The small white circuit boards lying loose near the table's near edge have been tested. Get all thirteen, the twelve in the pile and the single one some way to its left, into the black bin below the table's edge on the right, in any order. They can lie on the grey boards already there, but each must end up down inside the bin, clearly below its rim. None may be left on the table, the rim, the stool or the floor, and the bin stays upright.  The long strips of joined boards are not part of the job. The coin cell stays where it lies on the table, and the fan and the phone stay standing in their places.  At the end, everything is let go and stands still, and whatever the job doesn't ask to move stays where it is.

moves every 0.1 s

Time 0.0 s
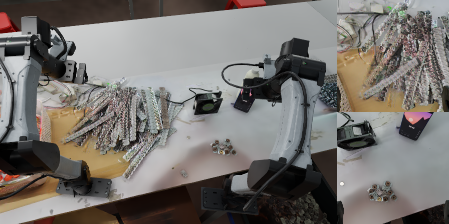C555 R579635364503590543600500493098 L421632379503587549600502491098

R494506496499498500460
R489512491497495500460
R481519484496492500460
R475520480497490499474
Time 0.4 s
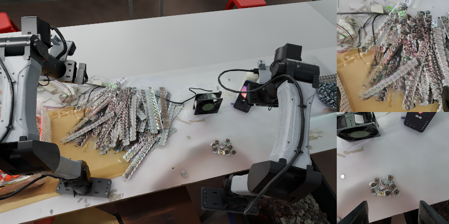C555 R575641361500593538600501497043 L421632379503587549600502491098

R472521478497488499484
R473521479497488498500
R474523481497489498500
R475524481497489498500
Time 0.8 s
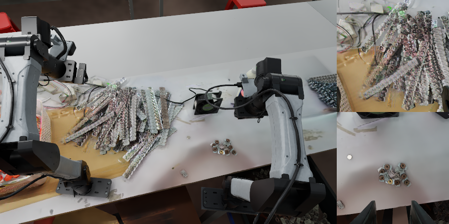C555 R565649353495595531599501511034 L421632379503587549600502491098

R475524481497490498500
R475524481497490498500
R475524482497491498500
R476525481496492498500
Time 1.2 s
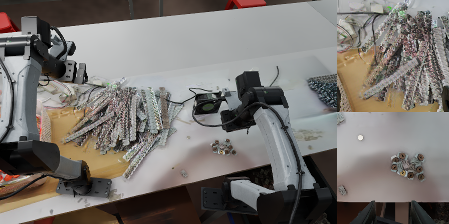C555 R555659346492597524597501526034 L421632379503587549600502491098

R477525481496492498500
R477525482497493498500
R477526482497493498500
R476526482497493498500
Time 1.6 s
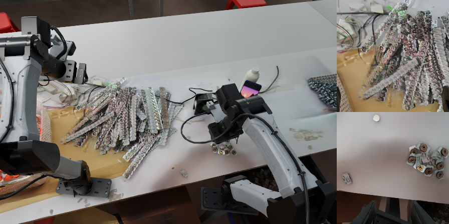C555 R547668339492598516592501538034 L421632379503587549600502491098

R476526482497493498500
R476527483497493497500
R476527483497493497500
R477528484497494497500
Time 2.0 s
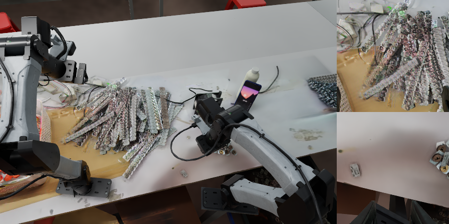C555 R539676333493599510587501549034 L421632379503587549600502491098

R477529484497494497500
R476530484497494497500
R476530485497494497500
R484520492499497498500
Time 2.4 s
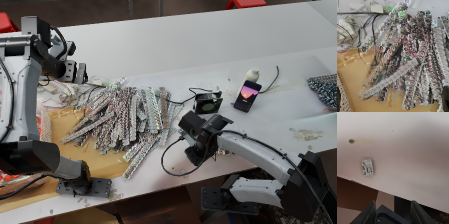C555 R530688326497600503580501559034 L421632379503587549600502491098

R486518493499498498500
R486517493499497498500
R487520491498496497500
R490519491498497497500
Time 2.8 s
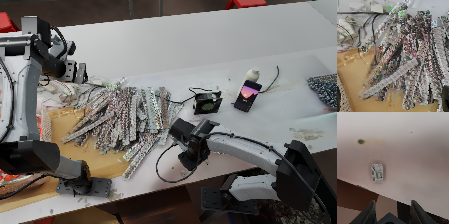C555 R526693324499600500577501564034 L421632379503587549600502491098

R491514493499498498500
R492511494499498499500
R495508496
R498507496499499499500
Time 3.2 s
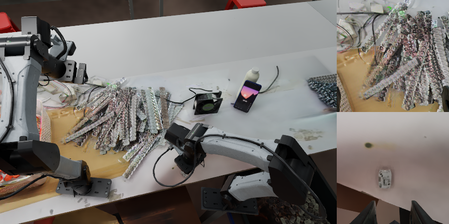C555 R523696323499600500575501566034 L421632379503587549600502491098

R498507495
R498509494498498498500
R498510493498498497500
R499508494498499497500
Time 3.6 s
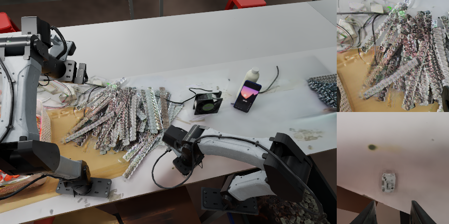C555 R522699322500600499574500568034 L421632379503587549600502491098

R500506495
R501503496
R502503496
R503502496
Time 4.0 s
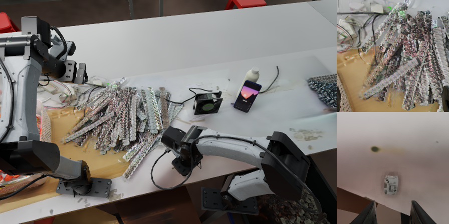C555 R521699322500600499574500568034 L421632379503587549600502491098

R503502496
R504502496
R504502496
R503501498
R502501499
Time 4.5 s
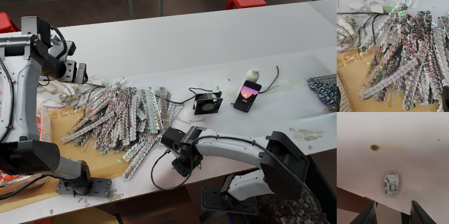C555 R521700321501600499574500567034 L421632379503587549600502491098

hold
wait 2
R500509498500503500500
R500516497500505500500
R499519497500506500500
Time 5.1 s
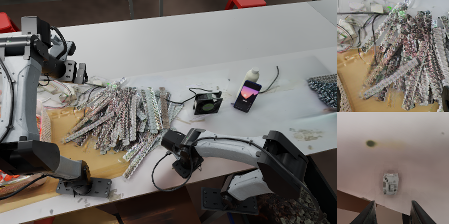C555 R523703320504600497575499566034 L421632379503587549600502491098

R496517500501506502500
R492513502502505503500
R492511503502504503500
R493509503501503503500
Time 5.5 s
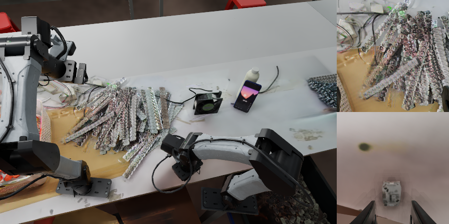C555 R523708319503600497578499562034 L421632379503587549600502491098

R494507502501503503500
R495507502501502503500
R495507502
R496507502
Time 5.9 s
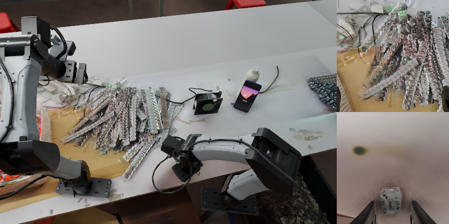C555 R523710319503600497579499561034 L421632379503587549600502491098

R496506503
R496504503
R496504503
R496504503
R496504503
R496504503
R496504503
R496504503
R496504503
R496503503501500502476
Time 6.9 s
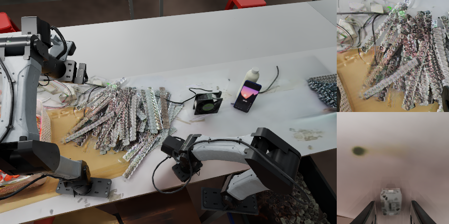C555 R523710319503600497580499561029 L421632379503587549600502491098

R496502503501500502476
R497496502501500501488
R497490502501500501495
R498480502501500501495
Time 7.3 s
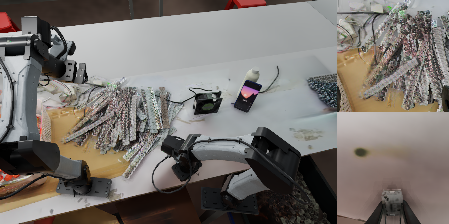C555 R522710319502600497580500561016 L421632379503587549600502491098

R498470503501500502495
R502467504501500503505
R507471503
R509481501
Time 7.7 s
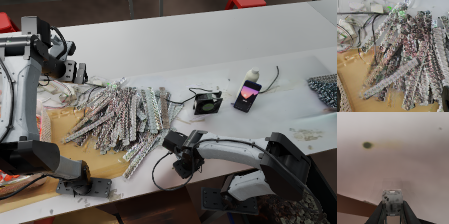C555 R523703320500600498580501560016 L421632379503587549600502491098

R506488500
R501492502
R497492503
R496492504502498502500
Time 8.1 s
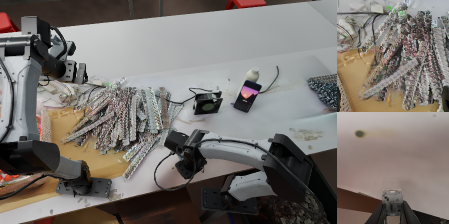C555 R525702319503600497580500560016 L421632379503587549600502491098

R495492504502498502500
R496493504502499502500
R497496503
R499498501
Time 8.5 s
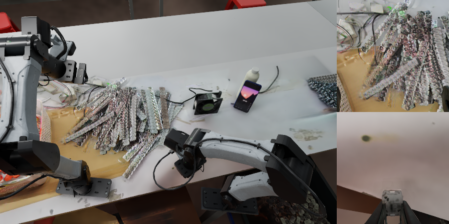C555 R524700319501600498579500561016 L421632379503587549600502491098

hold
hold
R508500506501502501500
R517500512501504501500
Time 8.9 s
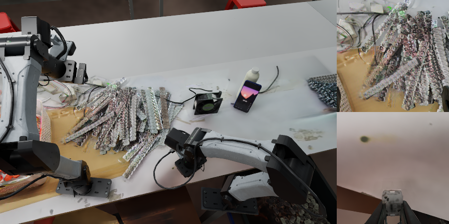C555 R525699321500600499581501559016 L421632379503587549600502491098

R530501517501507501500
R540504516500507499500
R543507512499506498500
R541507509499505498500
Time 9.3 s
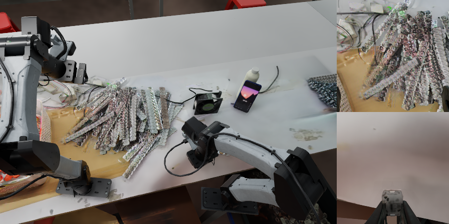C555 R536698328497600502588501548016 L421632379503587549600502491098

R539507508500504498500
R539506506500505499500
R539506505499505499500
R538507502499505499500
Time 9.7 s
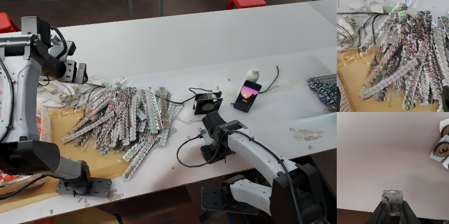C555 R549698333498600505593500537016 L421632379503587549600502491098

R536508500499505499500
R536508497499505500500
R535507497499505500500
R534507495499505500500
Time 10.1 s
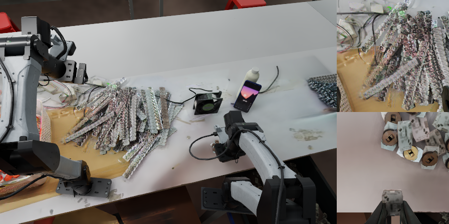C555 R562698334500600507597499525016 L421632379503587549600502491098

R532508492499505501500
R531509490499506502500
R530509489499506502500
R528509488500506502500
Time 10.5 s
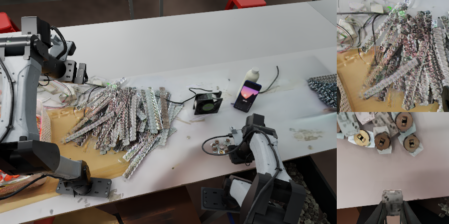C555 R575699331501600507599498511016 L421632379503587549600502491098

R527509487500506503500
R527510487501507503500
R528510489502507503500
R530512488502508503500
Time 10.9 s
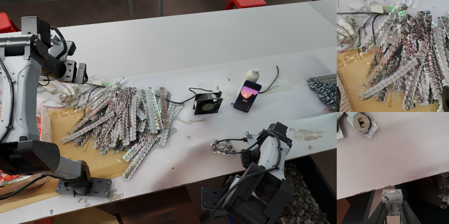C555 R586700326502600507600498497016 L421632379503587549600502491098

R532513488502509503500
R532512490503508502500
R534512493504509501500
R538511496505510500500
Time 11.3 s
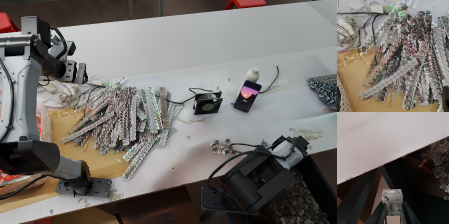C555 R597703319500600506598501481016 L421632379503587549600502491098

R542509498506511499500
R546509501506512498500
R547510503506512497500
R546512503506513497500
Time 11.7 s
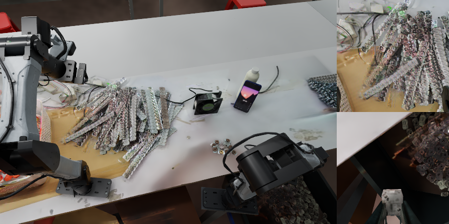C555 R610706316502600508594501466016 L421632379503587549600502491098

R546514504506514497500
R546515504506515497500
R547516505506516498500
R547517506506517497500
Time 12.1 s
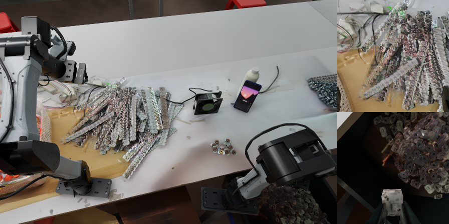C555 R624710315505599510588500453016 L421632379503587549600502491098

R546519506506517498500
R544520507506517498500
R544522507506518498500
R543524508505518497500
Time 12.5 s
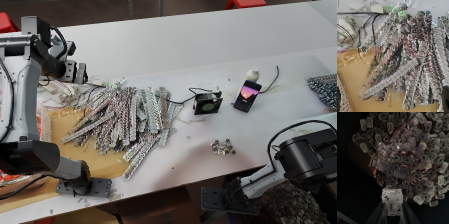C555 R638716315509599511580499440016 L421632379503587549600502491098

R542525508505518498500
R541528509505517498500
R540530508505517498500
R538531508504517497500
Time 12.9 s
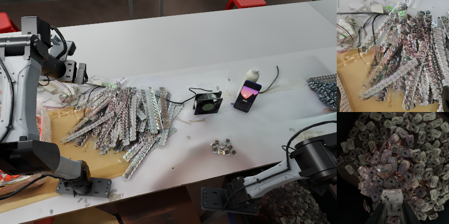C555 R649722316512599511572499430016 L421632379503587549600502491098

R536534508504516497500
R536536509504516497500
R535537508503515497500
R532539508503514497500
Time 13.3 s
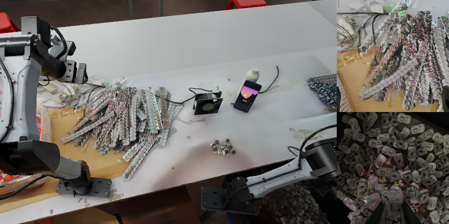C555 R661733318516598512561500421016 L421632379503587549600502491098

R531540508503513497500
R529542508503511497500
R527544507502509498500
R524545507502506497500
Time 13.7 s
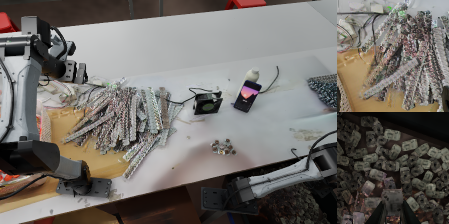C555 R671745319519598512554500416016 L421632379503587549600502491098

R522546507502504497500
R518545506502503498500
R514542506502503498500
R511536505502503498500
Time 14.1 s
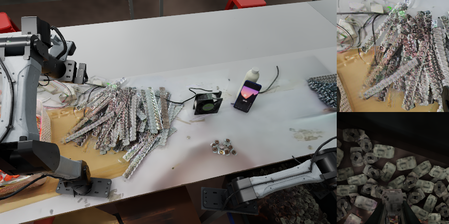C555 R677756320520597512553500415016 L421632379503587549600502491098

R507531505502503498500
R506527504502502499500
R504523504
R502521504
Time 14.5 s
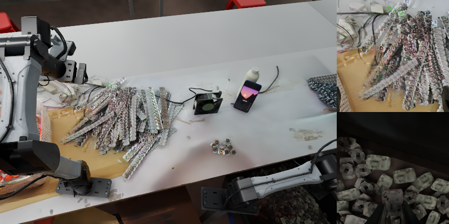C555 R680761321522597513552499415016 L421632379503587549600502491098

R499521503
R497522503
R497522503502502500500
R496521503
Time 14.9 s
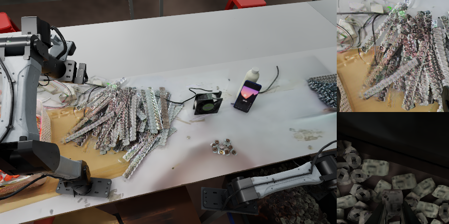C555 R681764321522597513552499415016 L421632379503587549600502491098

R497519503502502500517
R497517503502502500517
R497515503502502500511
R496514503
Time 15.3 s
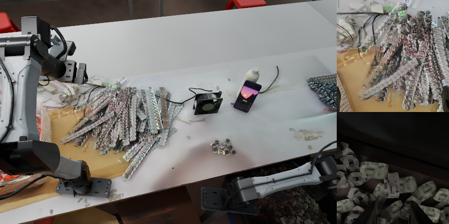C555 R681765321523596513552499415032 L421632379503587549600502491098

R495514503
R495514502
R494512502
R496507503
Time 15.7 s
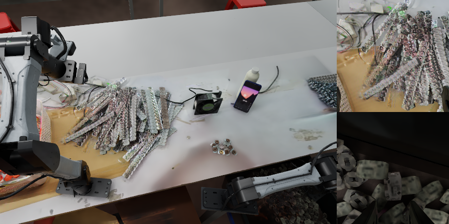C555 R680768321523597513551500414032 L421632379503587549600502491098

R498502503
R499500502
R498500502
R497501501
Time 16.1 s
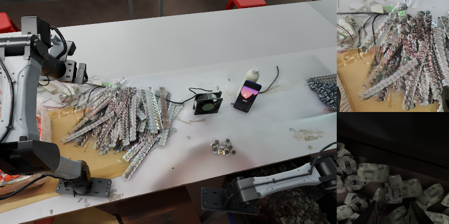C555 R681768322524596514550500414032 L421632379503587549600502491098

R497501500
R497501500
R497501499
R497501499
R498501499
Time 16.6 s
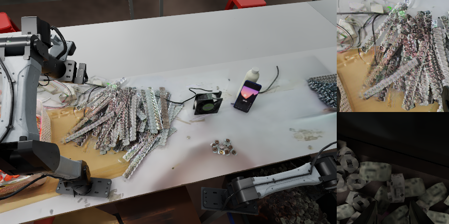C555 R680769322523596514550501414032 L421632379503587549600502491098

hold
hold
hold
R497490499499500501514
R494480498499500501514
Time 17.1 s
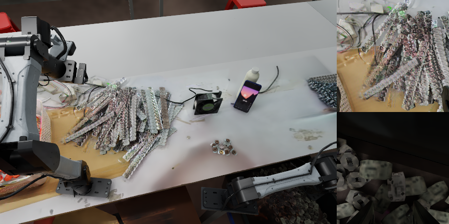C555 R679769322522597514550501414042 L421632379503587549600502491098

R489463496498499502508
R492442496
R495424496498497498500
R494417495498495497500
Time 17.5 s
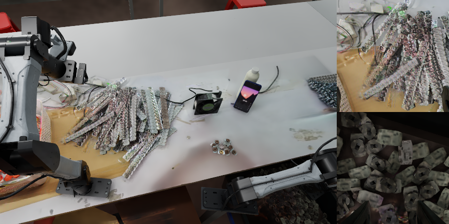C555 R672757320517598513551503414046 L421632379503587549600502491098

R483421493497493499500
R472428490496492501500
R462434490496491503500
R458437491496490504500
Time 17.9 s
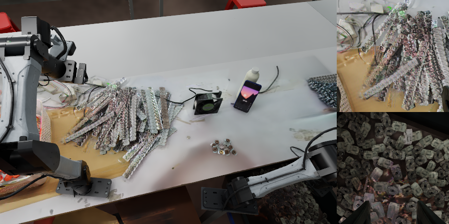C555 R663735319516598513556502417046 L421632379503587549600502491098

R457441494496489503500
R456445497496489503500
R456455499496490503500
R458462500496491503500
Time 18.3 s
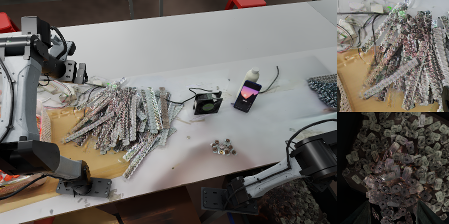C555 R650720320512598513564502423046 L421632379503587549600502491098

R458468501495492503500
R459470502495492502500
R459472504495492501500
R459474505496493501500
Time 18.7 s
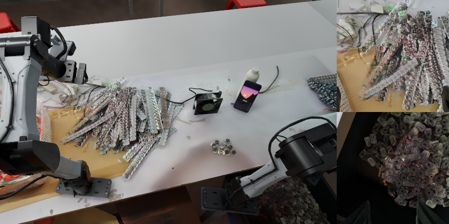C555 R639713322509599511570502428046 L421632379503587549600502491098

R459476506496494501500
R459478508496495501500
R459480509496496501500
R459482510496496502500
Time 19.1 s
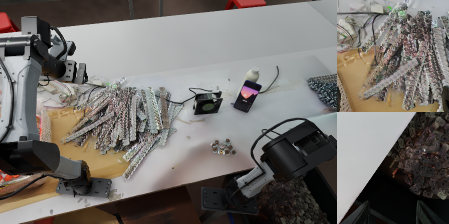C555 R626707328506599510576502435046 L421632379503587549600502491098

R460485511495497502500
R460487513495497501500
R461488513495498501500
R462489513496499500500
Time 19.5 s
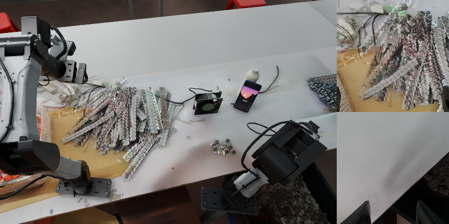C555 R611704337503600508582502443046 L421632379503587549600502491098

R464490514496500500500
R464491514496500500500
R465492516496500500500
R466492517496501499500
